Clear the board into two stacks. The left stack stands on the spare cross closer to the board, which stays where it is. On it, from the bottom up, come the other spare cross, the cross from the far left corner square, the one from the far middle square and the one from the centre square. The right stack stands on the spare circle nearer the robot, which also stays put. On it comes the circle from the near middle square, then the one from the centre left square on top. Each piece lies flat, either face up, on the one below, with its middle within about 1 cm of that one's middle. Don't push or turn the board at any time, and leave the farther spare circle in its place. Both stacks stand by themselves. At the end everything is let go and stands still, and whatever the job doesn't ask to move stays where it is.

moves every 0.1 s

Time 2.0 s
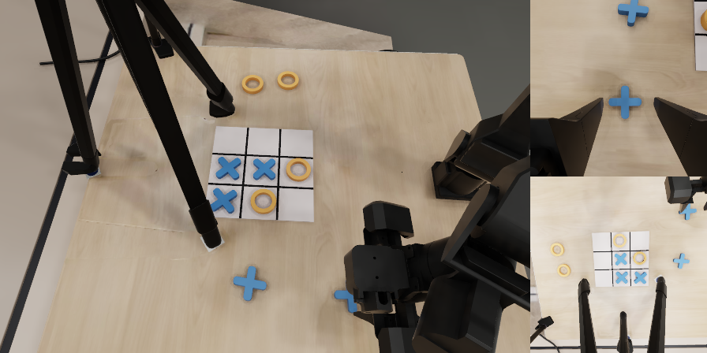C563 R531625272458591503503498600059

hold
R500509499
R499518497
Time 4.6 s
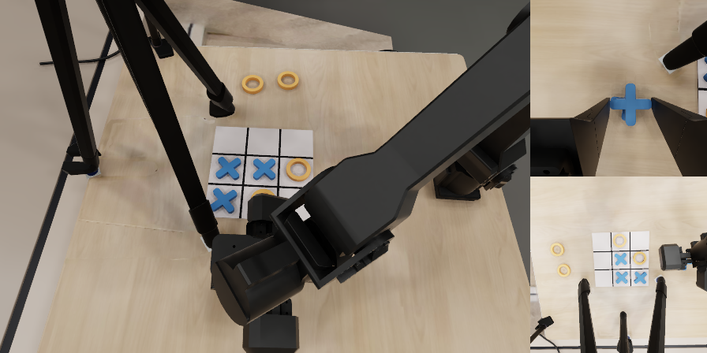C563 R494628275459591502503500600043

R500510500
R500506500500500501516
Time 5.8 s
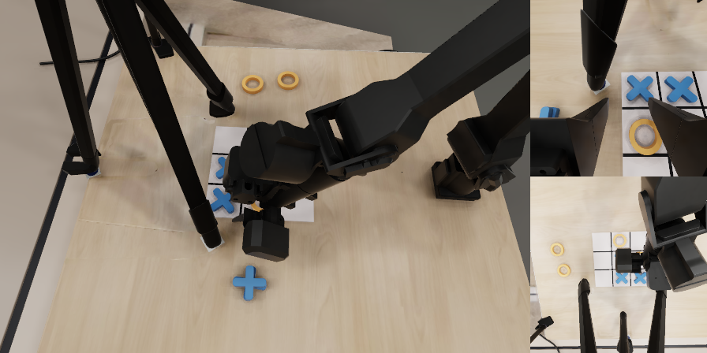C563 R489626304437578505508500600046

R484504520501501506500
R492502508
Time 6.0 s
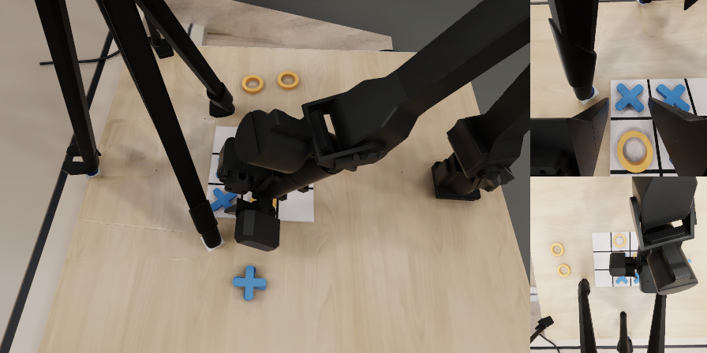C563 R486627307435576506509500600046

R497500503
hold
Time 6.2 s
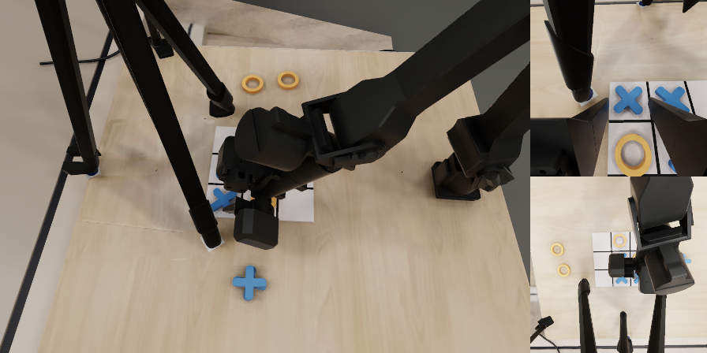C563 R486627308434575505508500600046

hold
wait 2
R500507500
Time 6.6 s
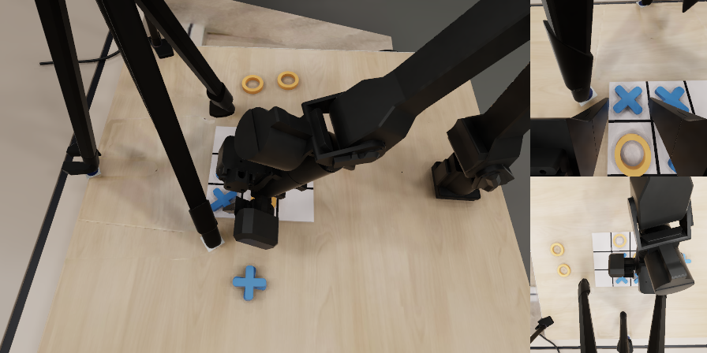C563 R486627308434575506508500600046

R500514500499500499500
R501513500
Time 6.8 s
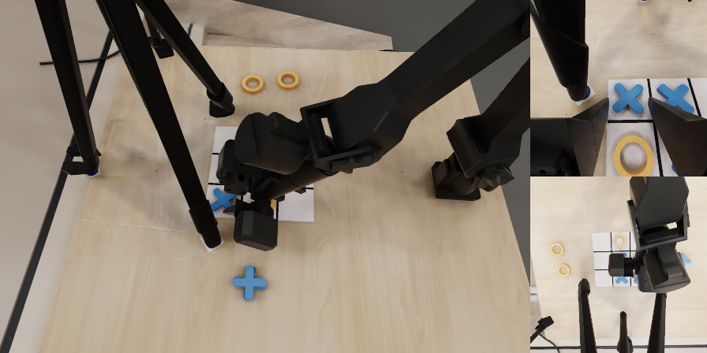C563 R486630308435576505508500600046

R501508501
R500502500500500500460
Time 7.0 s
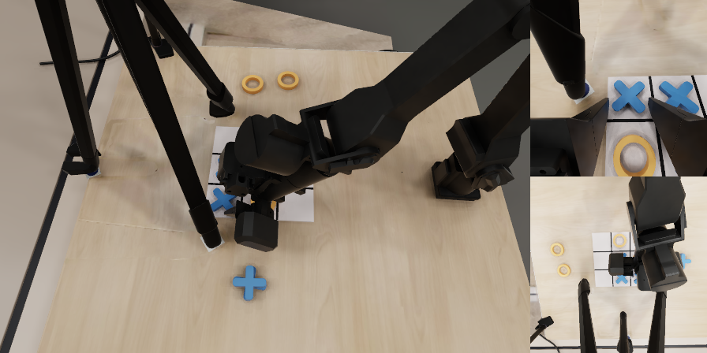C563 R486631308435576505508501600040

R500499500500500500460
R502490499500500500466
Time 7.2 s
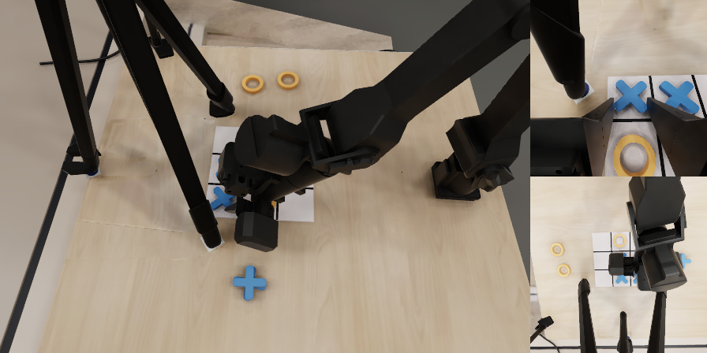C563 R486631308435576505508500600034

R503482498500500500467
R512478484500499500467
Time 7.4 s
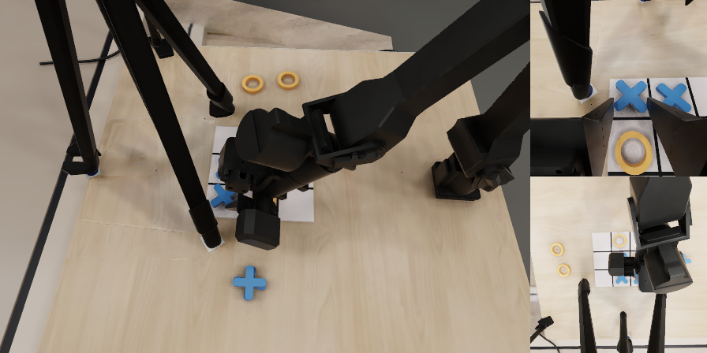C563 R487627307435576505508500600034

R520477470500497500467
R522484454500496500490
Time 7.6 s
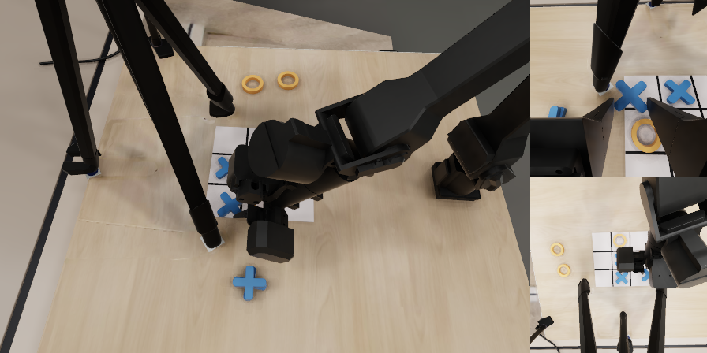C563 R491623299435576503505500600034

R521491446499496500490
R515497446499497500490
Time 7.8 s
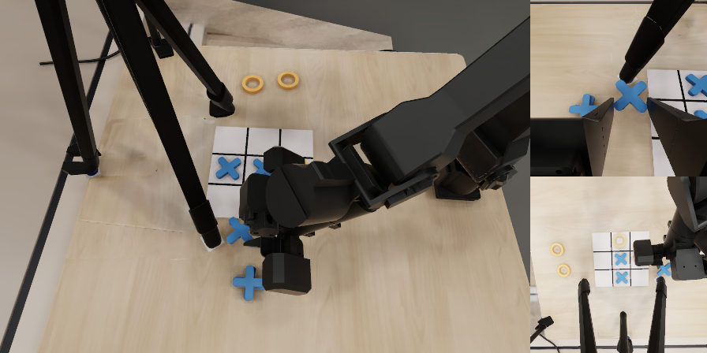C563 R495621288435576501502500600034

R511501451499497500490
R506503464
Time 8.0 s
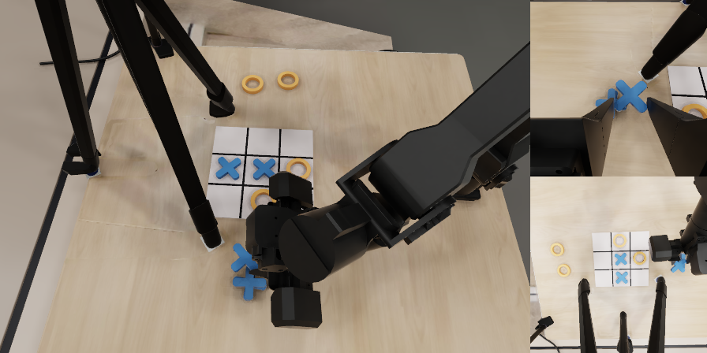C563 R497622279435576500501501600034

R504503475500498500490
R501501489
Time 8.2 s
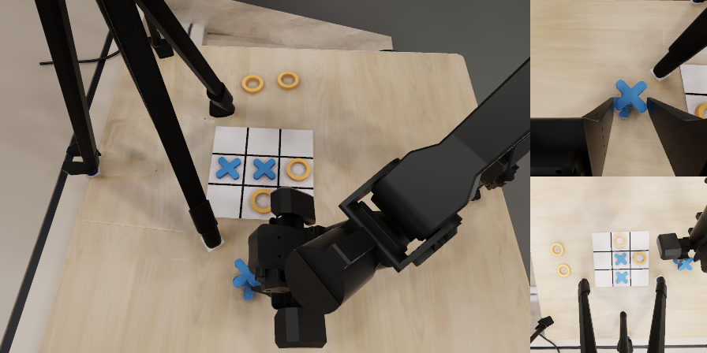C563 R497622275435576499499501600034

R500500496
hold
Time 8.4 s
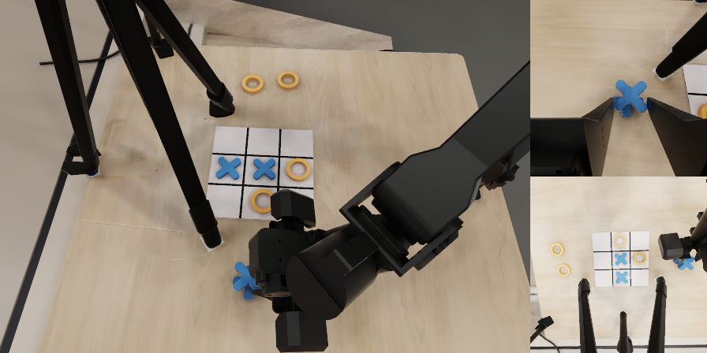C563 R497622275435576499499500600034

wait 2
R500506499
R501512499500501500490
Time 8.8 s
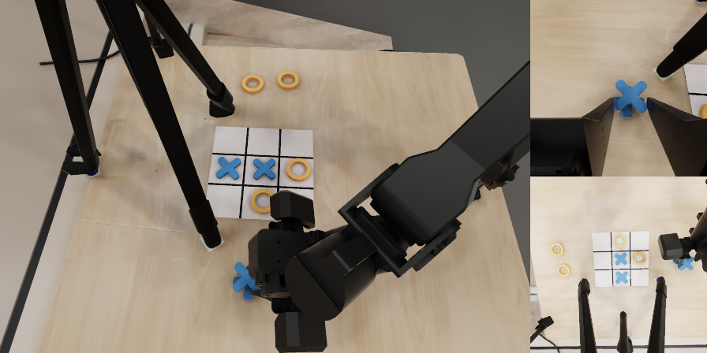C563 R497624275435576499499500600034

R502513500
R501510500
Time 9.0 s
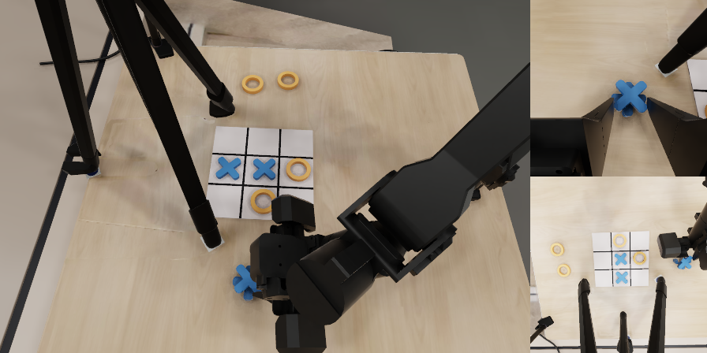C563 R497626275435576500500500600034

R500506500500500500518
R500504501501500500518
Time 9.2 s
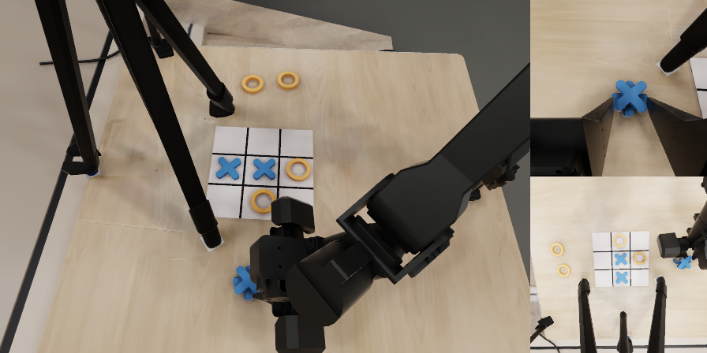C563 R497627274435576500500500600042

R500493503500500500517
R500484504
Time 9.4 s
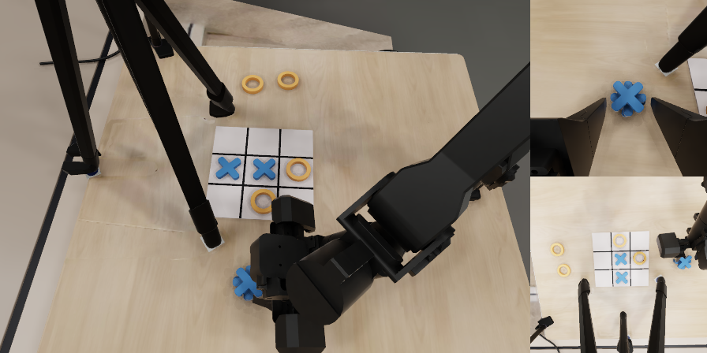C563 R497625275435576500500500600051

R495484523500501499500
R491490541501502497500
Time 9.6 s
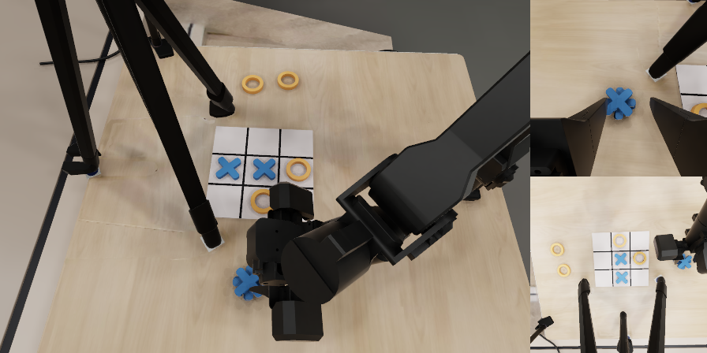C563 R496622280435576501502500600049

R489498555501504496500
R488502559501504497500
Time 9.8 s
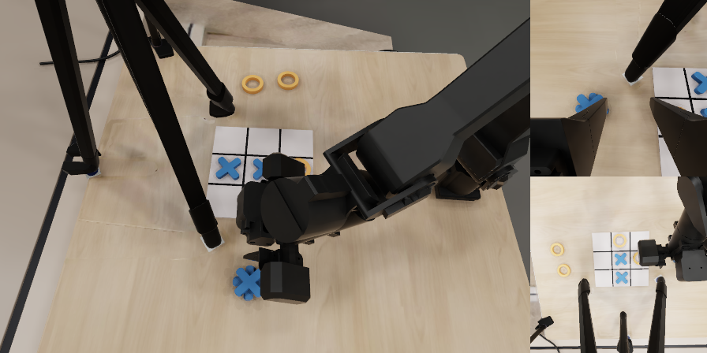C563 R494622292438578503504500600049

R488506561500503497500
R487508561500503497500
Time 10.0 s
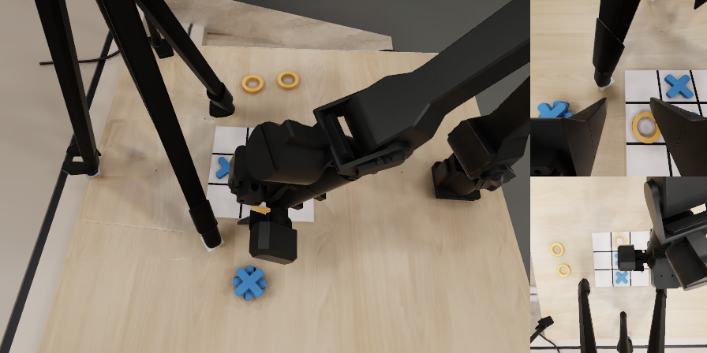C563 R492623304440580504507500600049

R488509555500503497500
R489510549501503497500
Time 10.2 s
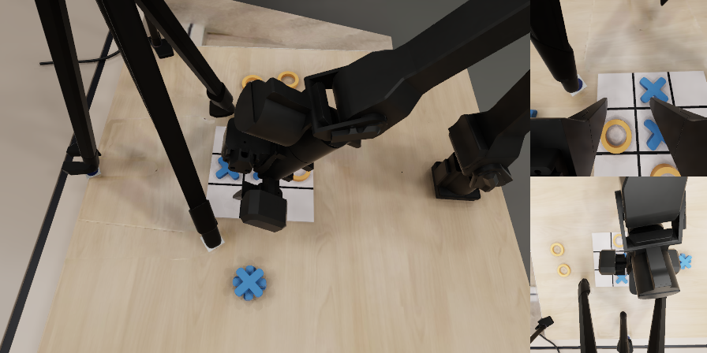C563 R489625315442581506509500600049

R492507535
R495505524500501498500
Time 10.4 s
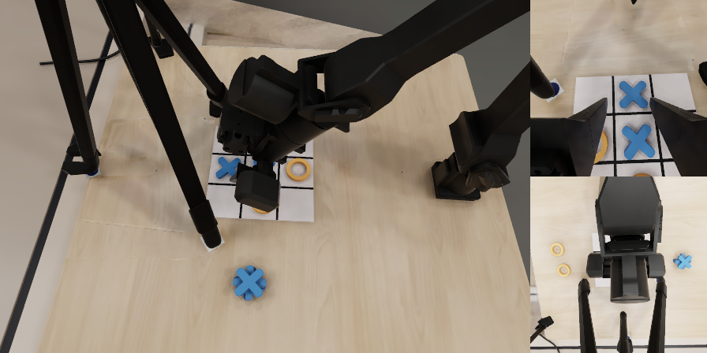C563 R488627321443582506510500599049

R498503511
R499501504
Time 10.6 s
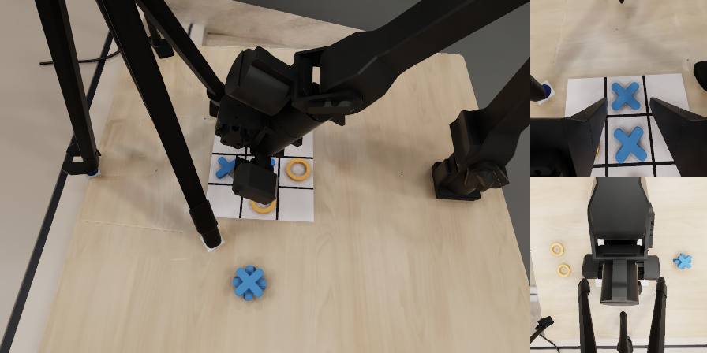C563 R488627323444582506511500599049

hold
hold
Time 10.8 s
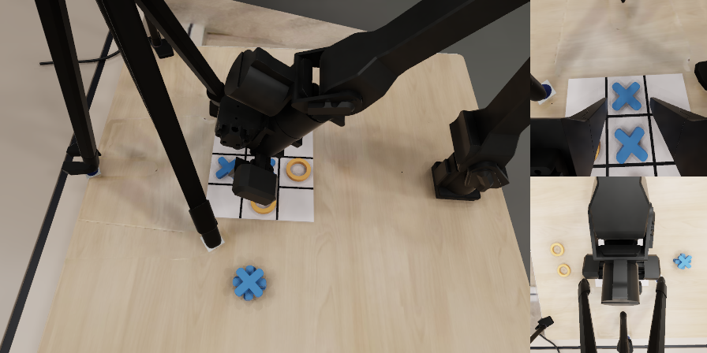C563 R488627323444582506511500599049

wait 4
R499507499
R498514499
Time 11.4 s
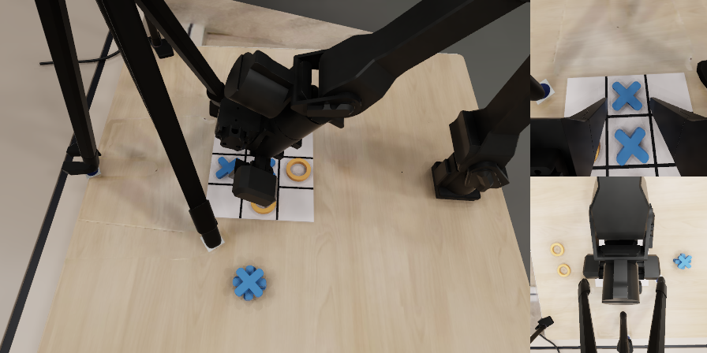C563 R488629323444582506511500599049

R499512500
R500507500
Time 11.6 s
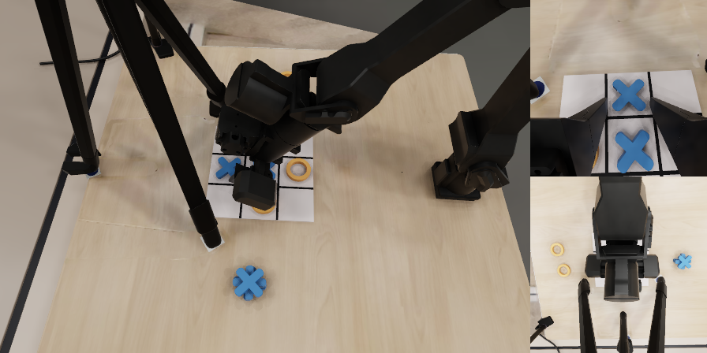C563 R487631323444582506511500599049

R500501500500500501460
R500499500500500501460
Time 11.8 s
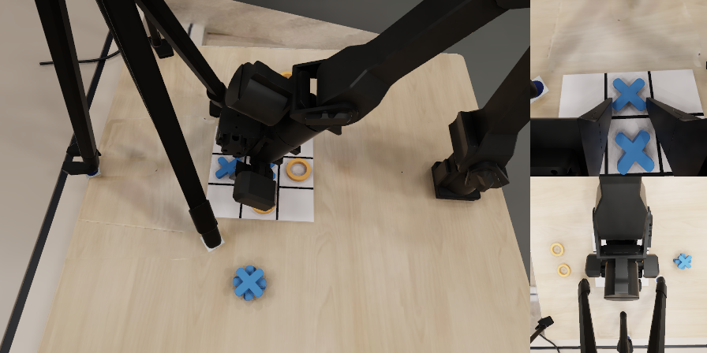C563 R487632323443582506511500599036

R502490499500500500463
R503481498500500500466
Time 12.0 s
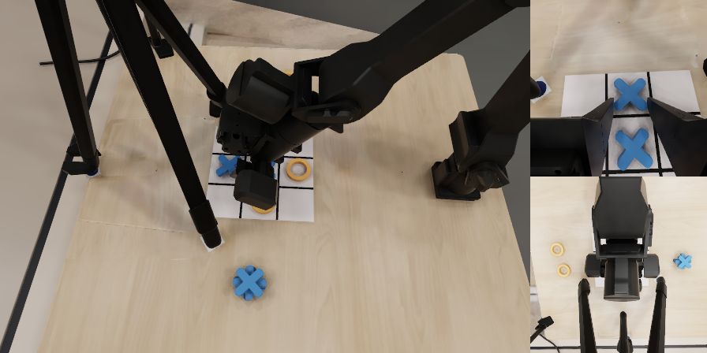C563 R488629323443582506510500599034

R507474482500499500466
R511473465500498500466
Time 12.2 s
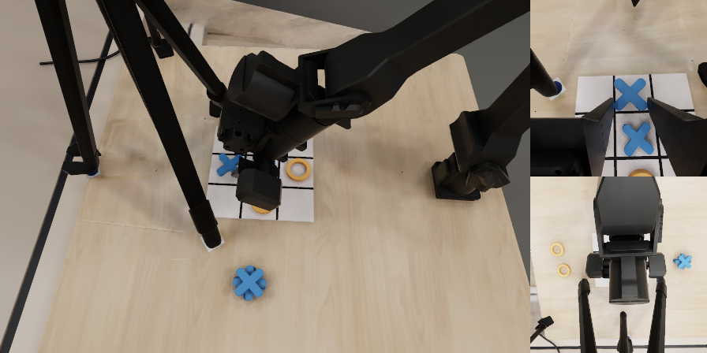C563 R489624318443582505509500600034

R514479449499497500490
R514486442499497500490
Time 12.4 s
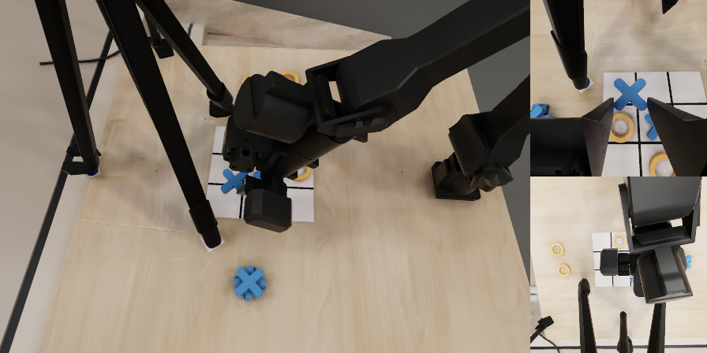C563 R492621308444582504507500600034

R513494437
R512497436499497500490
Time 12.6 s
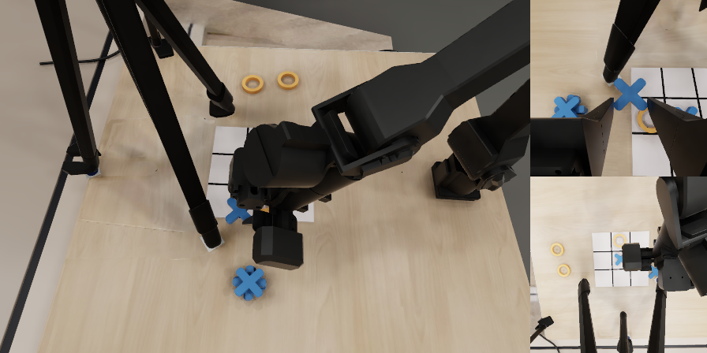C563 R494619295443582503505500600034

R510500442
R509502448500498500490
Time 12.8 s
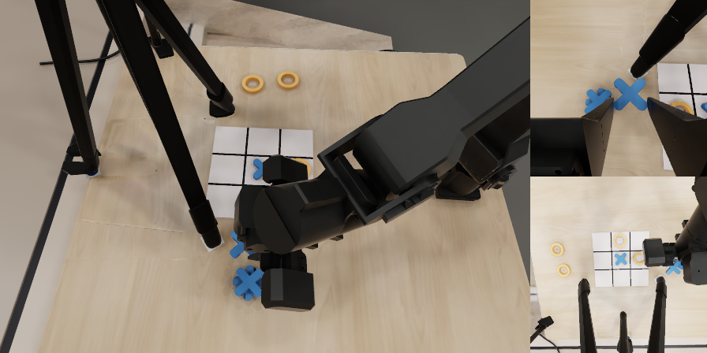C563 R496620283443582502503500600034

R506502462
R504501473499499500490
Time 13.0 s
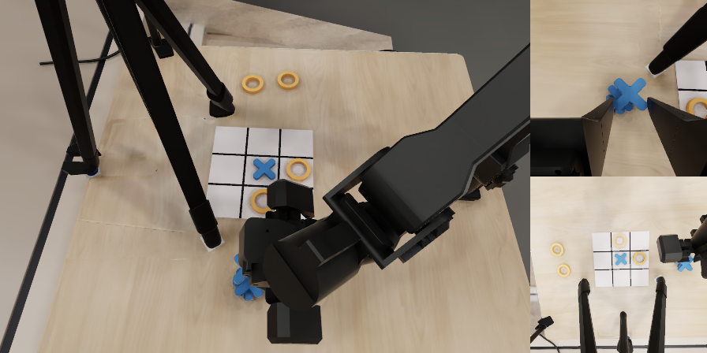C563 R498620276443582501502500600034

R501501488
R500499496
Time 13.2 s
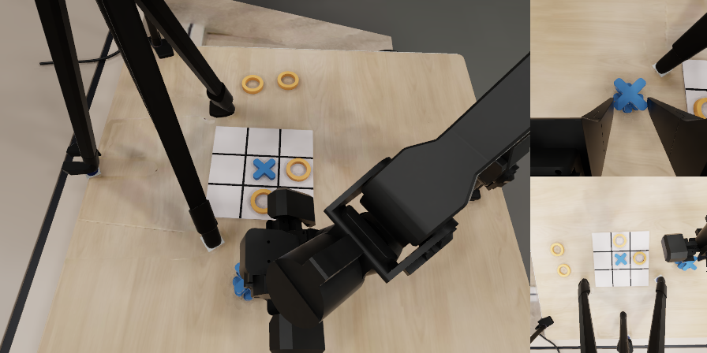C563 R498621274443582501501500600034

hold
hold
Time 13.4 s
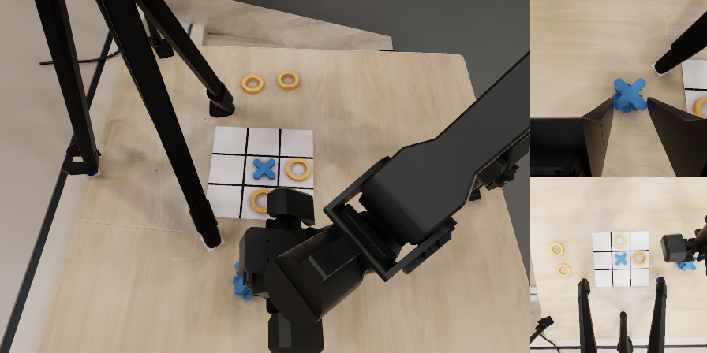C563 R498621275443582501501500600034

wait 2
R500506499
R499512500
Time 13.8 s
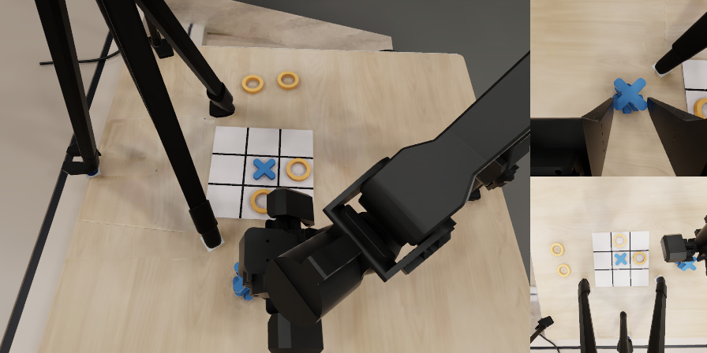C563 R498622274443582501501500600034

R500513501
R500510501
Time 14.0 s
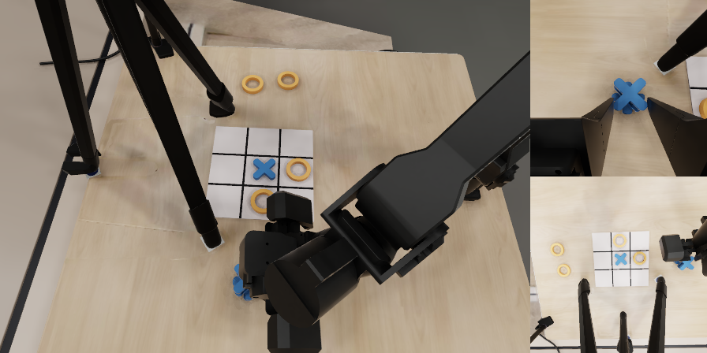C563 R497624275443582501502500600034

R501506500501500500516
R501505500501500500516
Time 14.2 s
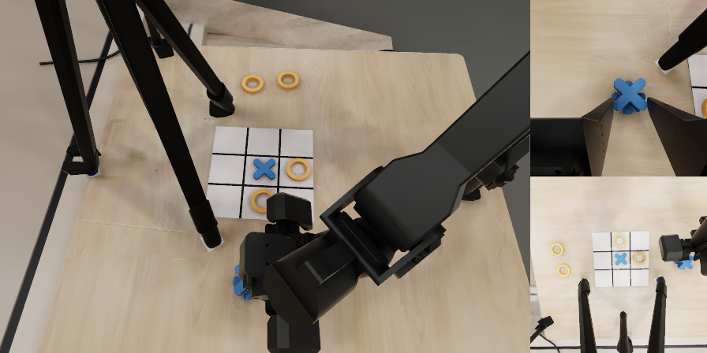C563 R498625275443582501502500600042

R501494502500500500515
R501485504
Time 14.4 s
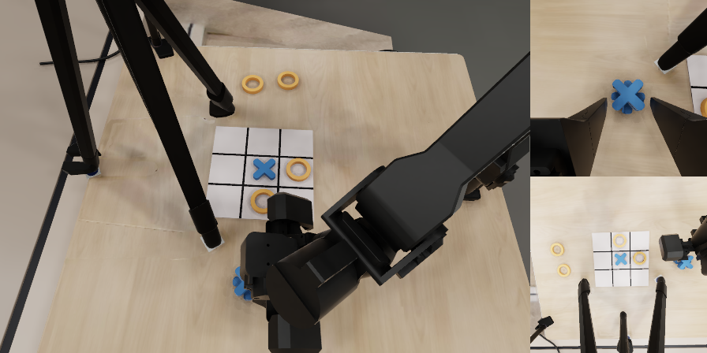C563 R498624275443582501502500600049

R502485523
R503490542
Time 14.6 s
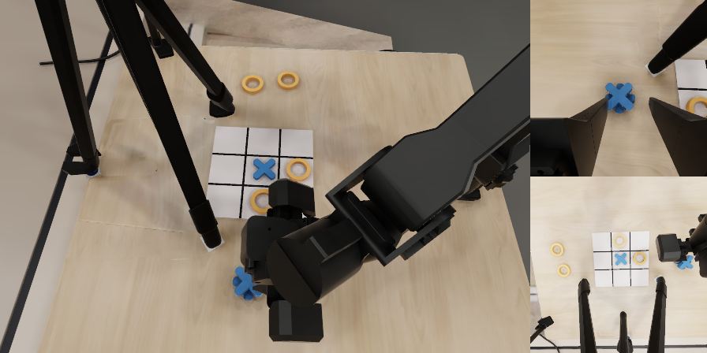C563 R498620280443582501502500600047

R505500557
R506505559501500500500
